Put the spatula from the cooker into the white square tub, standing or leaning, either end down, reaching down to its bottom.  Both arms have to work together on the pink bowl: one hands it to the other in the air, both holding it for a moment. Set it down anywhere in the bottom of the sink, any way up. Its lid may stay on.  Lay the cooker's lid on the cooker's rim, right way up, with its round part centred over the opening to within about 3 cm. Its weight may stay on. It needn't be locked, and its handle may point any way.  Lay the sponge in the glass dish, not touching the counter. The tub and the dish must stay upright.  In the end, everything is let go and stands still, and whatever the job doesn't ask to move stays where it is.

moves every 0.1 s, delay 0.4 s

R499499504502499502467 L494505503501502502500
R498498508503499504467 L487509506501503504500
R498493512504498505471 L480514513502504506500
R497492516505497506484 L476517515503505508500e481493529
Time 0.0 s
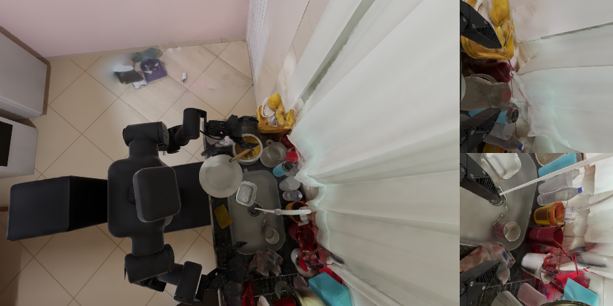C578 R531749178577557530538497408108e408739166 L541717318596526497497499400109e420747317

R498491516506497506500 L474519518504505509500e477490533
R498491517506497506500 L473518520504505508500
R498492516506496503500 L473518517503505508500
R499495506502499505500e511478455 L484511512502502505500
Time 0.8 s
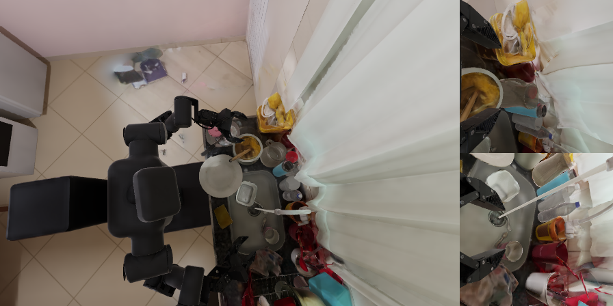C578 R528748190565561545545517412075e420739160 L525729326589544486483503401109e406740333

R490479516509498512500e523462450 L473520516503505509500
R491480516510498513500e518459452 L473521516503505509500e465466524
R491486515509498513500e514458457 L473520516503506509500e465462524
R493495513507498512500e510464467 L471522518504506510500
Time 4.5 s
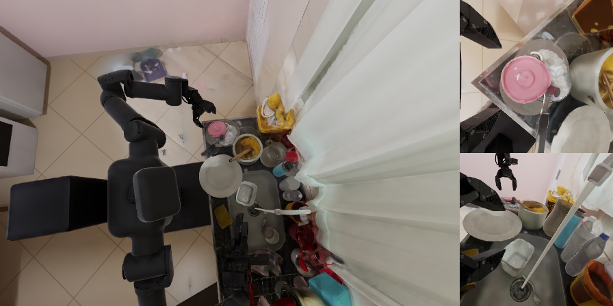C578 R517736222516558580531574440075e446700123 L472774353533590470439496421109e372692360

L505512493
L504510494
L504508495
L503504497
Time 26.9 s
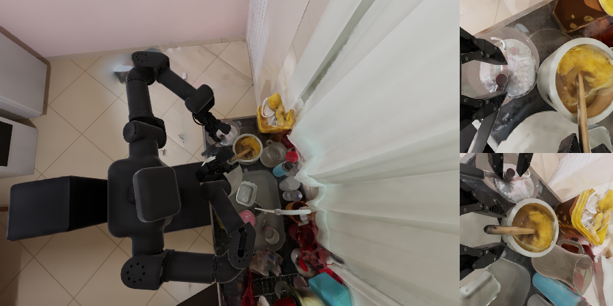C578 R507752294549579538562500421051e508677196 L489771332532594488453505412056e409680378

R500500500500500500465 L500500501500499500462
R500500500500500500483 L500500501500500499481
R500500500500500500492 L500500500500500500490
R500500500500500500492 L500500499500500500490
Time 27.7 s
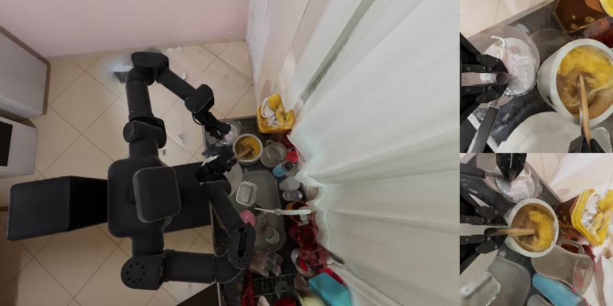C578 R507752294549579538562500421017e508677196 L489771332532594488454504412020e408680378

R493492494 L496489502
R489486490 L496481504
R487482489 L496476505
R486474489 L498469505502499499490
R485467488 L500463504504498500490
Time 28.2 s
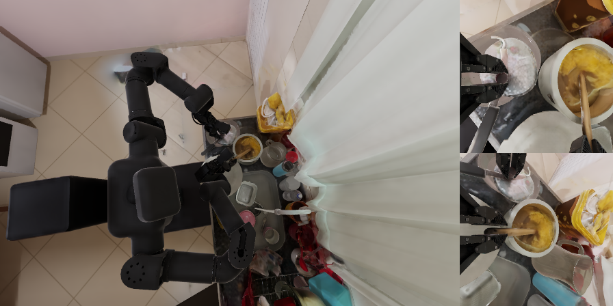C578 R505751294549579538562500422017e508676196 L487770332531594488454504412020e406681377

R487457490 L504457504508498501490
R489452491 L506454505510497502490
R491448493e497459493 L507454504510497502490
R490448493e494455493 L505455503510496503490
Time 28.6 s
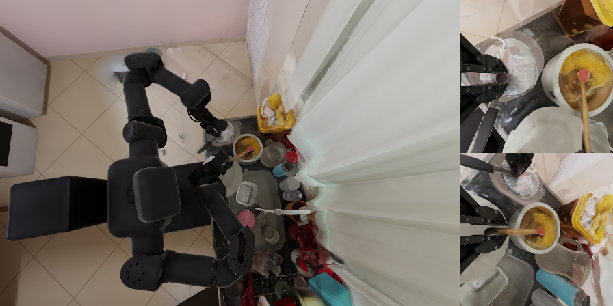C578 R499743288548579537562499421017e508672193 L483759333529595490455504411020e406680377

R497465497 L504473502506498502490
R501485500 L504492501
R501498499
R501498499 L502499501
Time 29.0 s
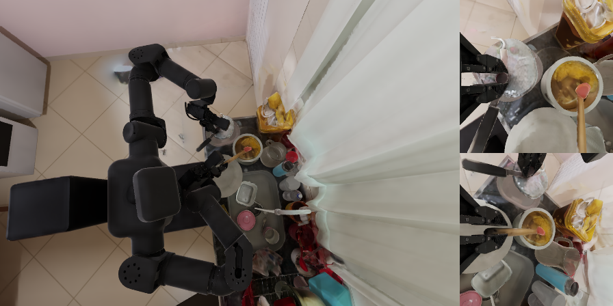C578 R494725284547580537562500421017e507662190 L484741334525597505459515410020e415674379

R502498499 L502499501
R502498499 L502499501
R500499500 L501499501
L501499500
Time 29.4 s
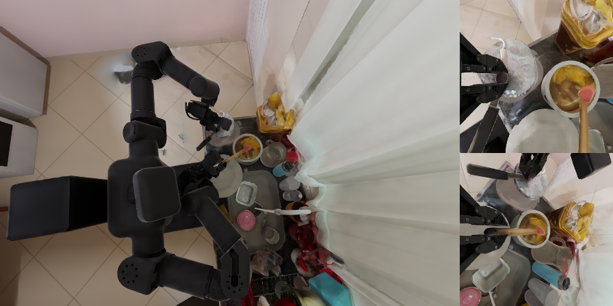C578 R493722284548579538562500422017e506657190 L484739334524597506459516410020e418671379

hold
R503500492499499501490
R507500484499498501490
R513499474498497501490e491482462
R515500469497495502490e487479454
R519498465497496500490 L505500496500498500490
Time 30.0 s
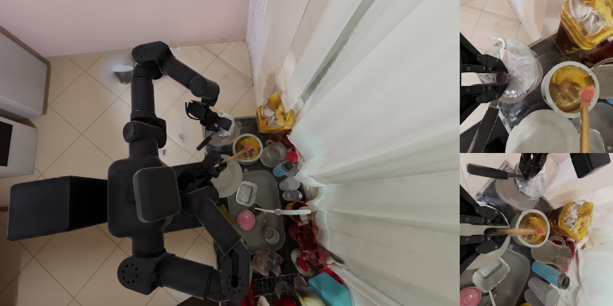C578 R494722283548579538563500422017e506656186 L485739334524597506459516410020e419671379

R518499464497497501490 L509500492
R516501465497496502490 L513501487500497500490
R517500465498496501490 L516501484500495500490
R518500465497496501490 L518501484500495501490
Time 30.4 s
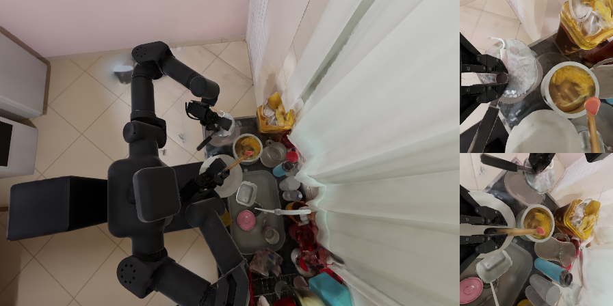C578 R499721272544581539568499426017e502652171 L486739334525597507460517410020e420671379

R518501466497495502490 L518502484500496501490
R519503467496494503490 L518502484501496501490
R519504466496494502490 L517502484500496501490
R519506467495492503490e487511480 L518502484500495501490
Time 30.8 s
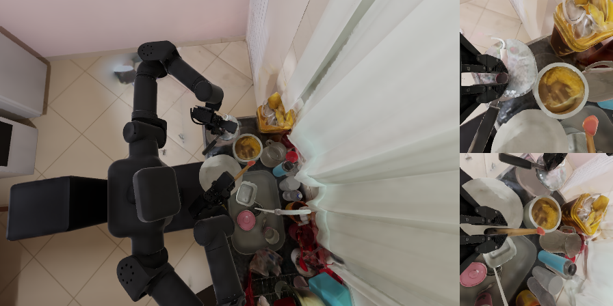C578 R504722258538584538574497432017e494652155 L493738328525597508466517407020e428667378

R518509467494491504490e491512485 L518501484500495501490e526483490
R518513470493489505490 L518501484500496500490e526481488
R516516471492487505490 L519500486501495500490
R516518474492486505490 L519500485501495500490
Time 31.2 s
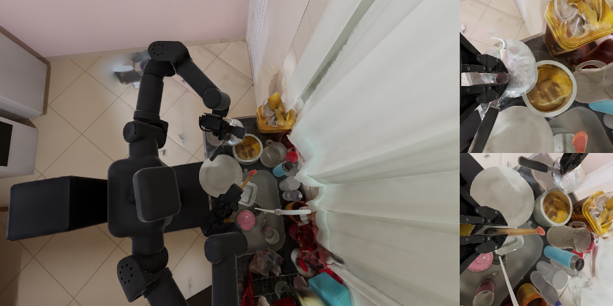C578 R510724245530588537581496442017e488653144 L501738322524597510472516405020e439662375

R514521477492485506490 L519501484501496500490
R511526482492487506490 L519501484500496500490
R508530486493489505490 L520501484500495500490
R503535491496492504490 L520501484500495500490e522485481
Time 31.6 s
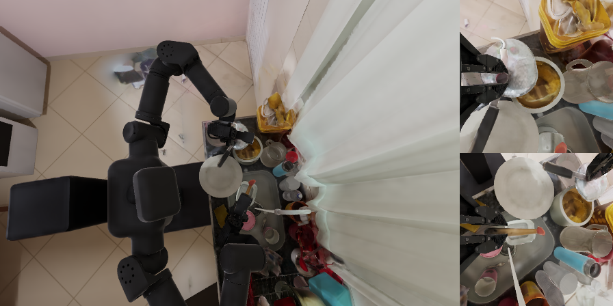C578 R516730233518593531591496459017e487657143 L509738315523597512479517404020e449656370

R501537494497495503490 L519500484500495500490e522484480
R497539497498497502490e502511500 L518502487501495500490
R496540499e501511500 L518506487500496500490
R496538498 L511511491
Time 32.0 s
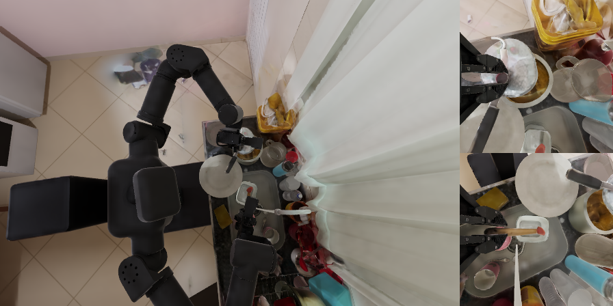C578 R521741227508597524597498475017e490662145 L516739308522597513485516402020e459653364

R496534499 L505511496500499500490
R495526499 L502509499
R497521499 L501508500
R499518500 L500508501
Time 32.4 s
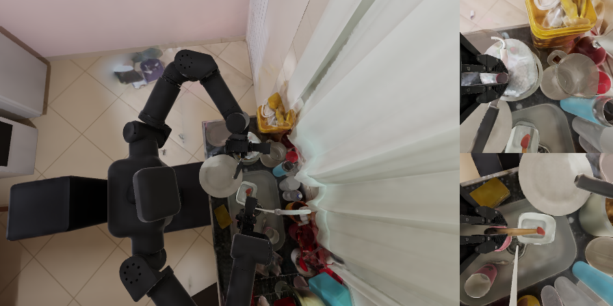C578 R522755226507597523597499478017e491667145 L523741303521597514491516402020e466650358

R498517500 L500507501
R497514500 L499506501
R498509499 L499504501
R499508500 L499504501
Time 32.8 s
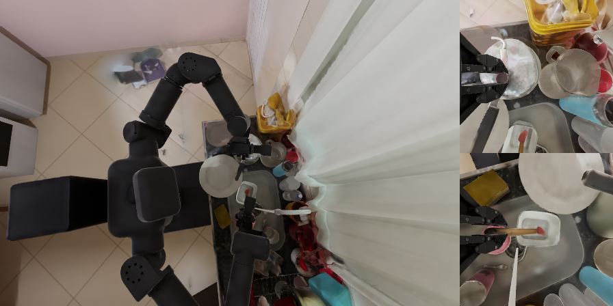C578 R521764226506597523597499478017e492671145 L524744302522597514491517402020e467651357

R499508500 L499505500
R498509500 L499505501
R499509500 L499505501
R499509500 L499505501
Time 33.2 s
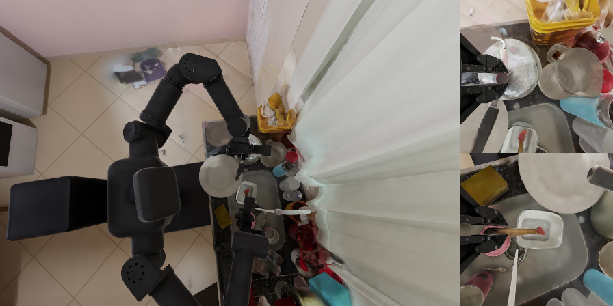C578 R521767226506597523597499478017e492673146 L524745302522597514491517402020e468652357

R499507499 L499504500
R499504499 L499503500
R499502500 L499502500
hold
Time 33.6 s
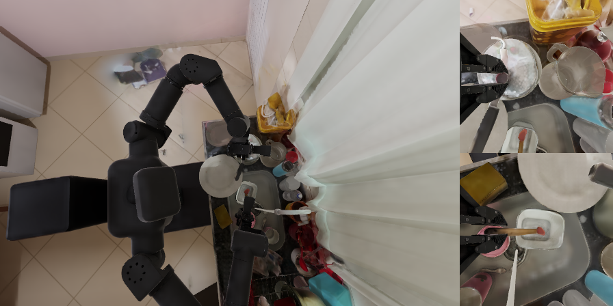C578 R521770226506597523597499478017e492674146 L524746302522597514491517402020e468653357

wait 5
R500500500500500500535 L500500500500499500540
R500500500500500500535 L500500500500499500540
R500500500500500500529 L499500500500500501540
R500500500500500500512 L499500500500500501540
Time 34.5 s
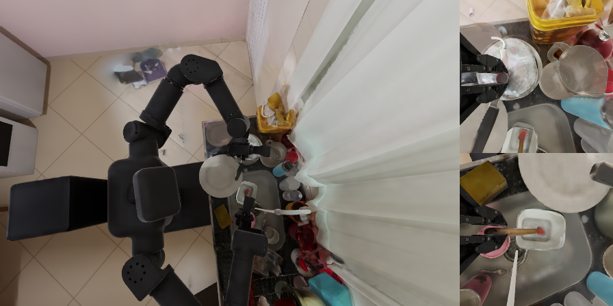C578 R521771226506597523597500478017e492675146 L523747302521597515491517402020e468653357

L501500500500500500540
L500500500500500500533
L500500500500500500519
L500500500500500500507
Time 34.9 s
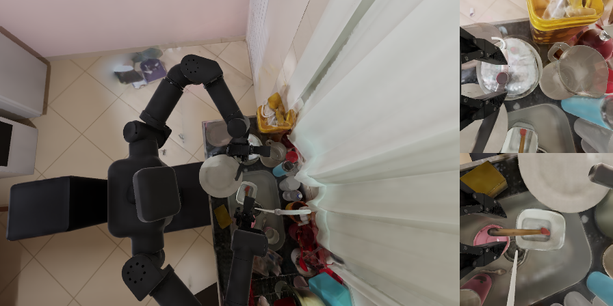C578 R521771226506597523597500478049e492675146 L523747302521597515491517402067e468653357

hold
hold
hold
hold
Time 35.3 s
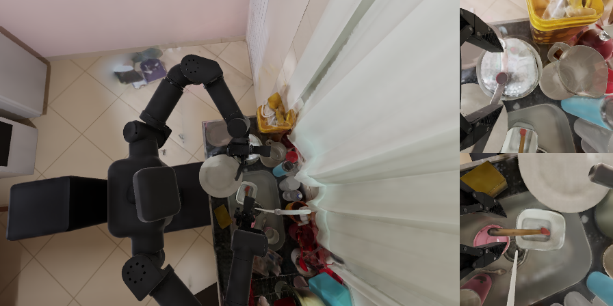C578 R521771226506597523597500478050e492674146 L523747302521597515491517402100e468653357

R499492498 L499488500
R499484496 L498476500
R500471493 L496465495499502499500
R500465490501501499500 L492461490499504498500
R501464485503504497500 L486473481498507498500
R500466480505507497500 L482487474496510497500
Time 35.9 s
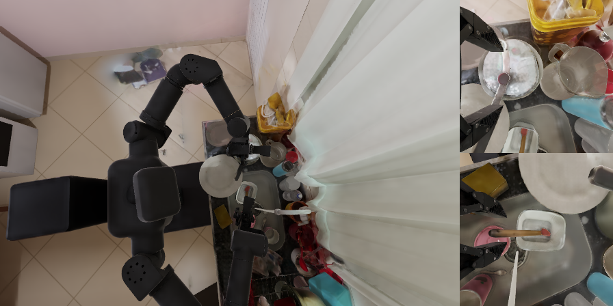C578 R520769225505597523598500478050e491673145 L523743302520597515492517402100e467651357

R500478485503506498500 L486497482497507499500e497493499
R500483483505508497500 L487499482498507498500e498493498
R497482477507510496500 L483500476497509498500
R497479470508513495500 L476501470496511498500
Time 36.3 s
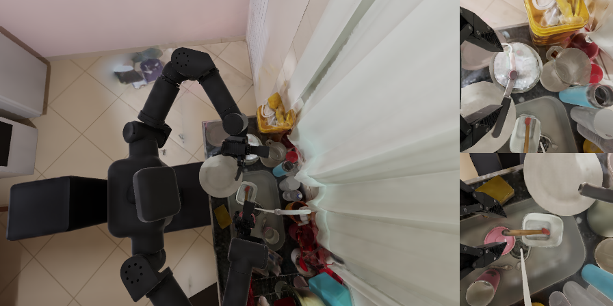C578 R519756220507596526596500473050e485669138 L517733295524597510483514402100e464646357

R497478472508513495500 L478501470496511497500
R496478472508513495500 L477502470496512498500
R497478472508513495500 L477501470497512498500
R496478471508513495500 L478501470497512498500
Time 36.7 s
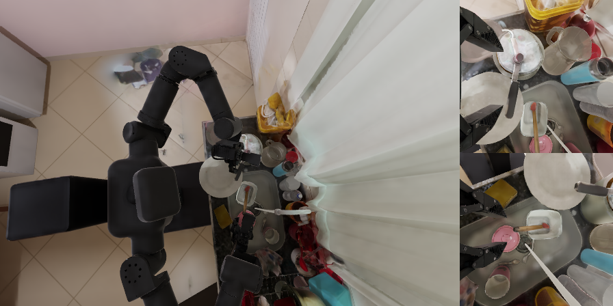C578 R518749212516593532592498460050e470668128 L511733286527596502472510404100e464645357

R496478471508513495500 L477502469496512498500
R497478471508513495500 L478503470496511498500
R497478471508513495500 L478504470496512498500
R499486482505508496500 L479507469496512498500
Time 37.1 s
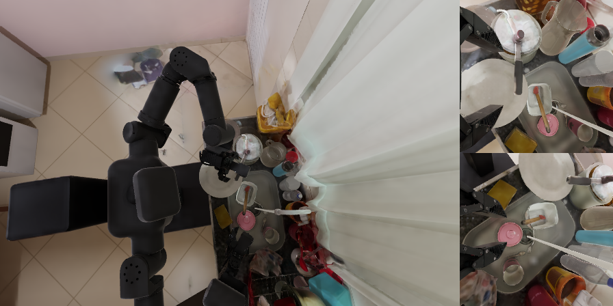C578 R516741200528588539583499444050e449670119 L502733274530595493457507410100e466645355

R501494494501503498500e485496501 L480510468496512498500
Re498494500 L482514469496513498500
L484516469496513498500
L486519470496512498500
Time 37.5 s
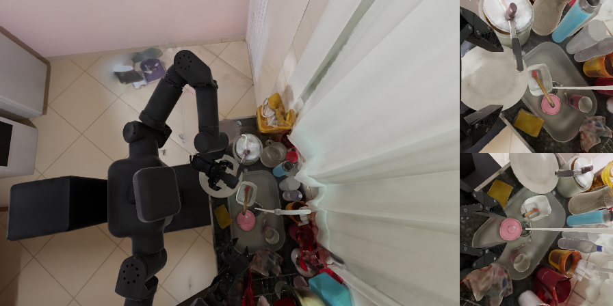C578 R515733190539582542573500432050e430672116 L494735262532593483444504417100e470646351

L488522471496512498500
L490525474496511499500
L492527475497510499500e516515480
L494528476497510499500e516516480
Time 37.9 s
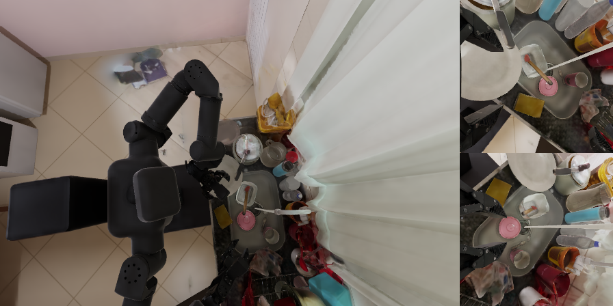C578 R515733191539582542573500432050e428672117 L489740249532590471430502429100e477650345

L496529477497510499500
L498519488498505500500
L497517489499505500500
L499517486498506499500
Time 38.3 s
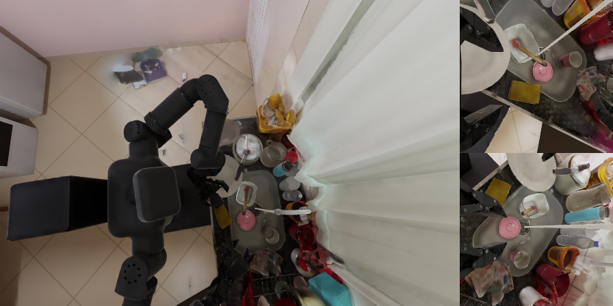C578 R515733191539582542573500432050e428672117 L486750238529587461419501441100e484656338

L498518486498506500500
L499511493499503500500
L499509494500503500500
L499510493500503499500
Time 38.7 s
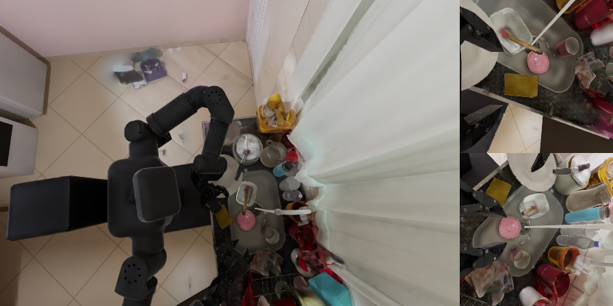C578 R515733191539582542573500432050e428672117 L486757232527586456414500449100e487662333

L499510494499503499500e502514497
L499509495e501514500
L500506495499502501500
L500505494
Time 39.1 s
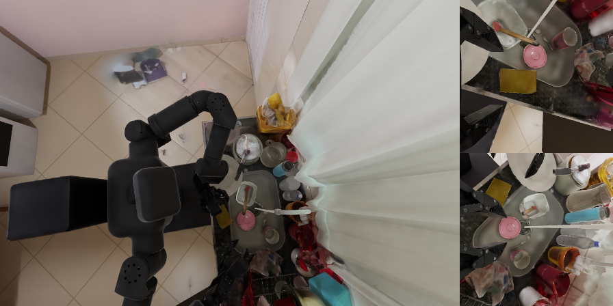C578 R515733191539582542573500432050e428672117 L486761228525585454412500453100e489665330

L501505495499502499500
L499505495
L499505498e500511501
L500503499e499510502
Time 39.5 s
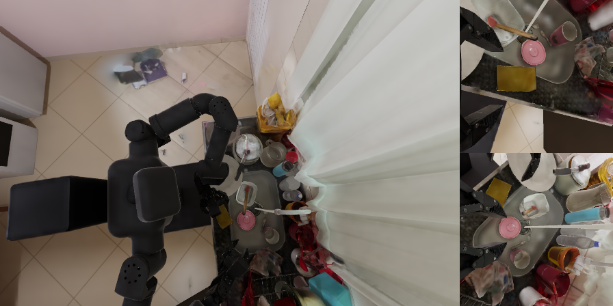C578 R515733191539582542573500432050e428672117 L485764226523584452410500456100e489669329

hold
hold
hold
hold
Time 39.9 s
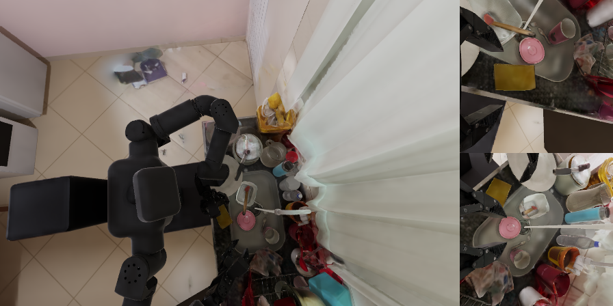C578 R515733191539582542573500432050e428672117 L485766225523584451410500457100e490671328

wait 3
L502506497500501500500
L504512494
L504519491500502500500
L504523489
L502516493e501519494
L501515494e499520496
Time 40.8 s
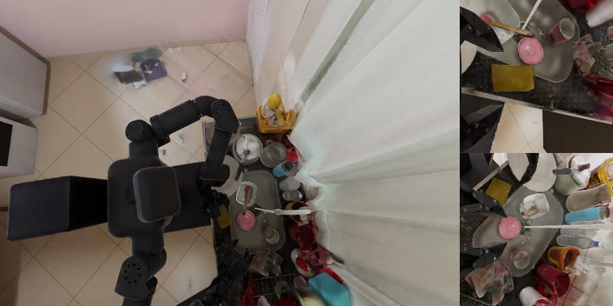C578 R515733191539582542573500432050e428672117 L487767224524584450409500457100e490674328

L503514491
L502514491
L500509495
L500508497e498514499
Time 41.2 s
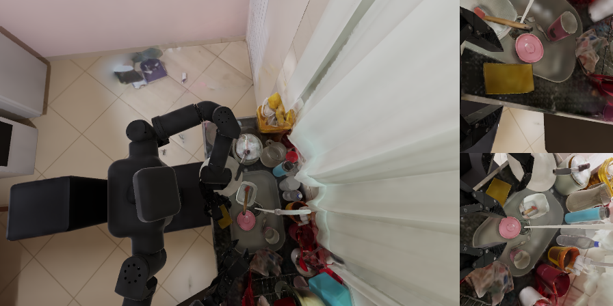C578 R515733191539582542573500432050e428672117 L488774221523584450409501459100e491679324

L500508496e497517500
L500508495
L501507495
L500506496
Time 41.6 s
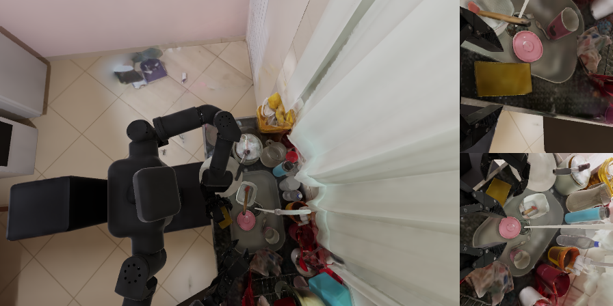C578 R515733191539582542573500432050e428672117 L489778218523584450409501459100e491684322

L500506496
L499506497e497514500
L499504498e496513502
L499501499
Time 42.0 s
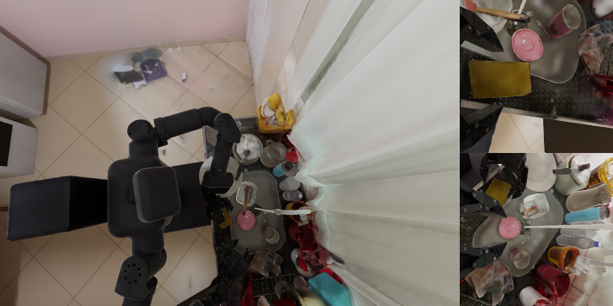C578 R515733191539582542573500432050e428672117 L490781216523584450409500459100e490688322

hold
hold
hold
hold
